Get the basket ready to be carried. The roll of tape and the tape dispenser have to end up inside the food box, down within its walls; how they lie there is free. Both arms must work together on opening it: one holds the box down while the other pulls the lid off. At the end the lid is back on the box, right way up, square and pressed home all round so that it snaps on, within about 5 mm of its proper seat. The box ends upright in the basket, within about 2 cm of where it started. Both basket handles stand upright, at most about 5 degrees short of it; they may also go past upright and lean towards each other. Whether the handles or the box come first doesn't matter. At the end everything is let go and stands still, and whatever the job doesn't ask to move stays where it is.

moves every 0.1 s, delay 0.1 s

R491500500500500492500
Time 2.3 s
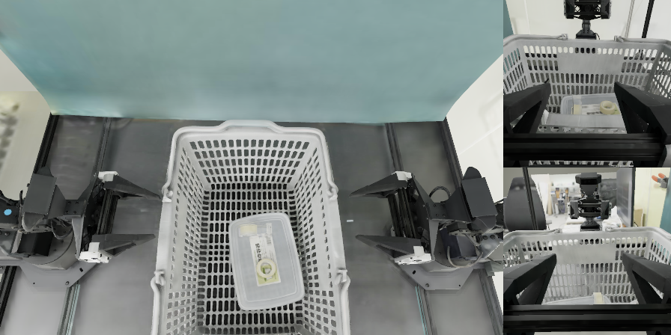C566 R546627282401485499499503600064 L459635284600500500500497400064

R482500500500500484500
R477496499500500480500
R477493499500500480500
R480493499500500480500
R483492499500500480500
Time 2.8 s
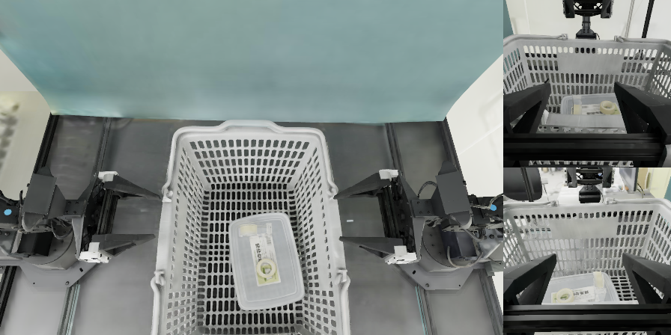C566 R538630281401513499499503600064 L459635284600500500500497400064

R486491500500500480500
R489491499500500480500
R492491498499499481500
R494491497499499481500
R494493492498503482500
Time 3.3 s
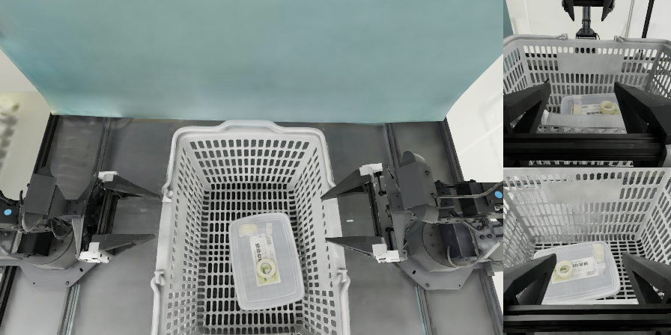C566 R533631281411546499500502600064 L459635284600500500500497400064

R493497488497507483500
R492500480497509485500
R491502478497510486500
R491503478497512487500
R491502479497512487500
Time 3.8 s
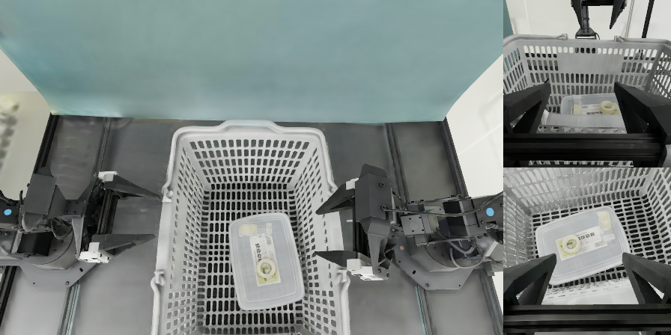C566 R530636275429570506515507599064 L459635284600500500500497400064

R491502479497512487500
R490502479496512487500
R491502478496512487500
R491502477495513487500
R492503478495513486500
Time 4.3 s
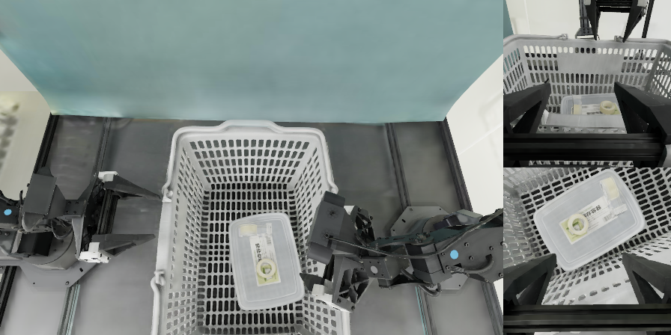C566 R526643267452586515537504593064 L459635284600500500500497400064

R492504478495512486500
R492505479494513487500
R492506479494513487500
R491507480494515491500
R491508481494517494500
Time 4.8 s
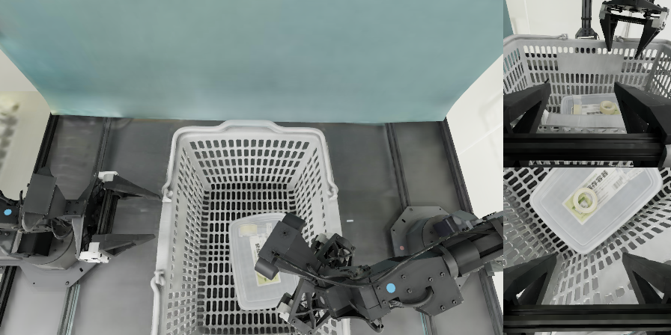C566 R522651258479597516556498583064 L459635284600500500500497400064

R491510482493518497500
R491511483493519499500
R491512484493520500500
R490514486493520500500
R490514487493519500500
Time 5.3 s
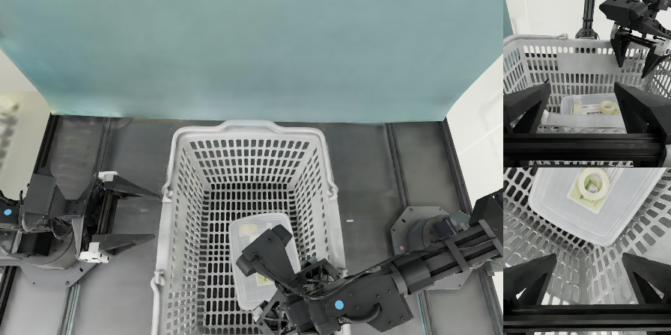C566 R519662252493599512579498562064 L459635284600500500500497400064

R490514487493519500500
R492503493496513501500
R492501494496512502500
R492501494496513502500
R491502494496512502500
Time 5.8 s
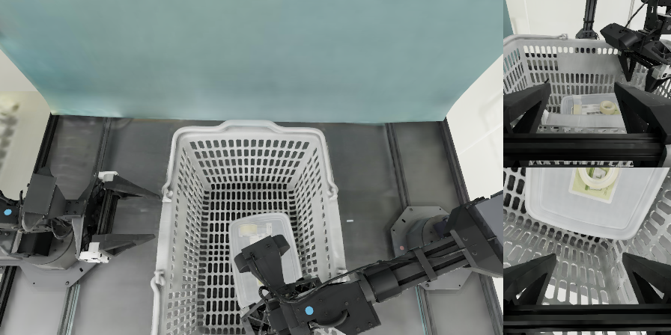C566 R516672247500600506591497542064 L459635284600500500500497400064

R493496496497508502500
R493493497497507503500
R494493497497507503500
R494493497497507503500
R495493497498507503500
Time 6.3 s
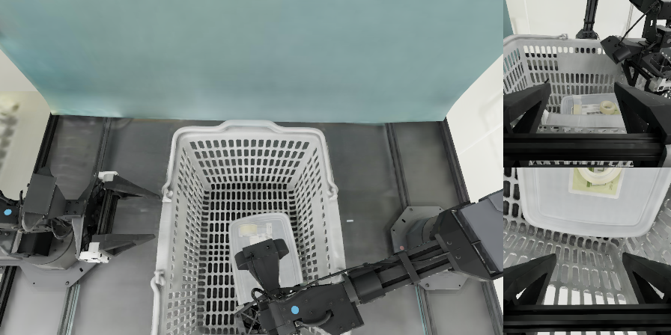C566 R514677246503600503595496530064 L459635284600500500500497400064

R495490498498505503500
R495490497498504503500
R495491497498505503500
R495490498498505503500
R496487499498503504500
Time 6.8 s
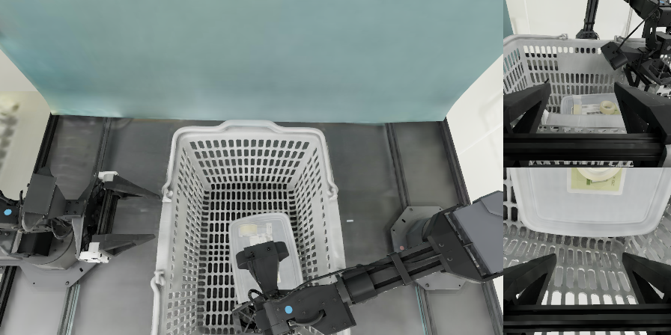C566 R514680244505600501597495524064 L459635284600500500500497400064

R496485500499502504500
R497484500499501504500
R497484500500501504500
R497484500500501504500
R497484500500501504500
R497484499499501504500
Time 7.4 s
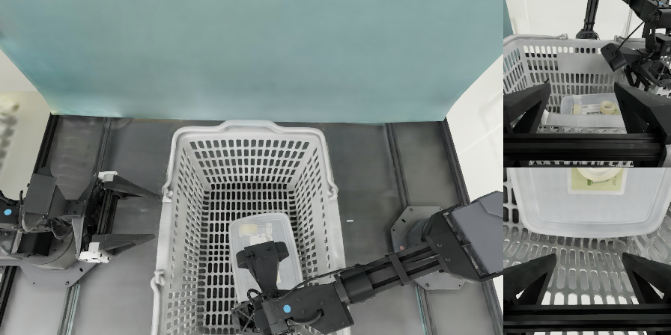C566 R513681244505600500597495522064 L459635284600500500500497400064

R497484499499500504500
R497484499499500504500
R497484500499500504500
R497484500499501504500
R497484500499501504500
R497484500500500504500
R497498497500506503500
R497511494500511504500
R499522495500508503500
R501526497500503503500
R499515504500501502500
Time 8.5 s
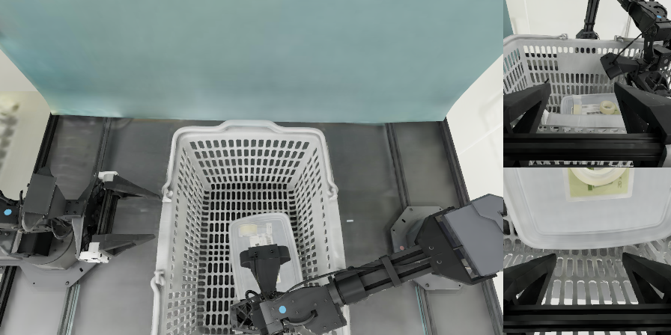C566 R512689244503600500599497512064 L459635284600500500500497400064

R496503511500502502500
R493494519500503502500
R491491525500504502500
R490490528500505502500
R489490527500505502500
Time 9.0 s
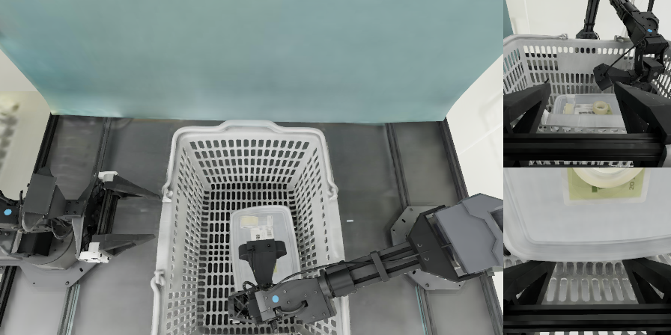C566 R510694249503600500600497509064 L459635284600500500500497400064

R487488527500505503500
R484486529500506503500
R482484530500506504500
R482485531500506503500
R484482527500506504500
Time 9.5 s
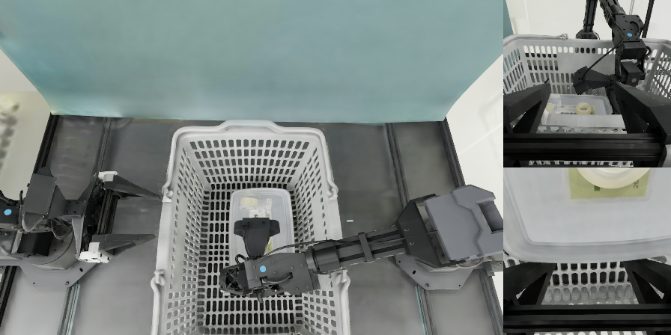C566 R506695260504600499600496500064 L459635284600500500500497400064

R486480522501505504500
R490466512501503504500
R493455505501501503500
R495440503500500504500
R496429505500500505500
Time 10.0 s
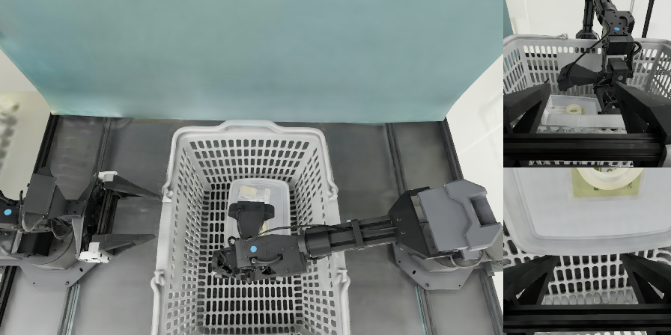C566 R502690267506600500600494495064 L459635284600500500500497400064

R496433512500494506500
R496443516500487506500
R496456520500482506500
R497463522500480506500
R498467524499479506500
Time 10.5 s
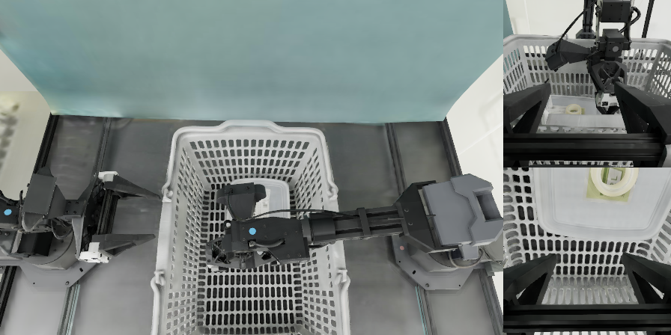C566 R501676272507600499599494513064 L459635284600500500500497400064

R498469524499479506500
R497470524500479506500
R497470523500479506500
R497472523500479506500
R497474524500479506500
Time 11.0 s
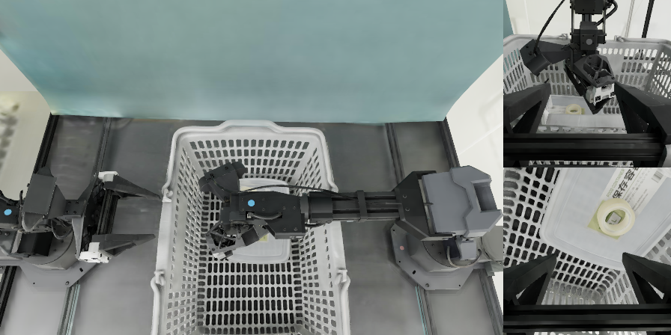C566 R500673282506600499588495547064 L459635284600500500500497400064

R497476524500479506500
R498477524500479505500
R497478523501479505500
R497479523501479504500
R497479523500479504500
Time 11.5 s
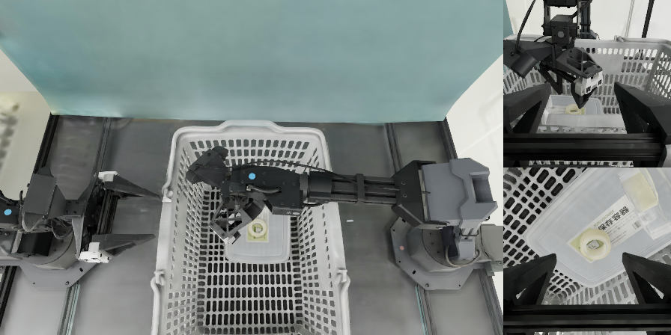C566 R500671292505600498566498575064 L459635284600500500500497400064

R498479524500479504500
R498480525500480505500
R497479524501480505500
R497480515501487505500
R498480513501489504500
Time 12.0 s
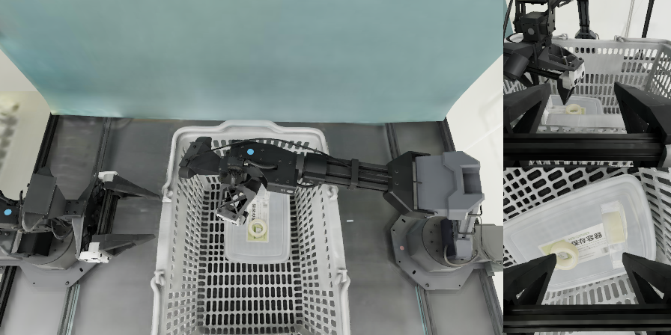C566 R499670302505600498538500592064 L459635284600500500500497400064

R498480512501487504500
R498480513501488504500
R499480510501492505500
R498480508501493505500
R498480508501493505500
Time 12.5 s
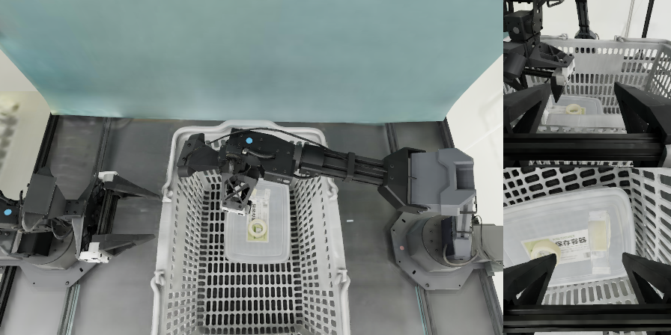C566 R499670307505600498522501598064 L459635284600500500500497400064

R498480509501492504500
R499480508501494504500
R499480507501495504500
R499480506501495505500
R498480504501497505500
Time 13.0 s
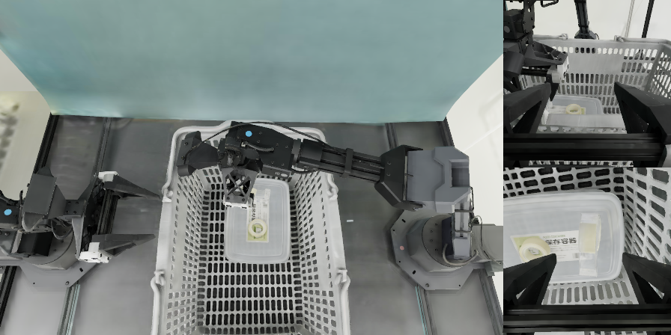C566 R498669310505600498511501599064 L459635284600500500500497400064

R499480503501499505500
R499481501501499505500
R499480501502500504500
R499480501501500504500
R499481500501500504500
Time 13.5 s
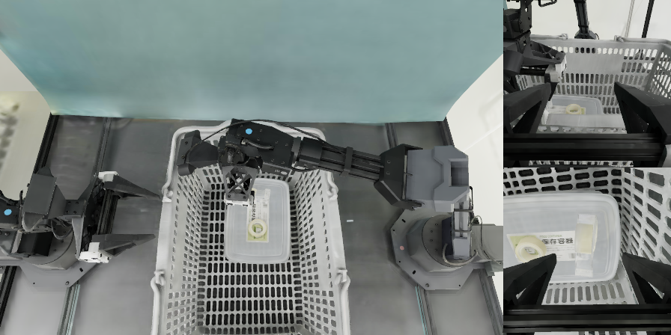C566 R498669311505600498509501600064 L459635284600500500500497400064

R499481500501500505500
R499480500501500505500
R499481500501500505500
R500480500501500505500
R500481501501500504500
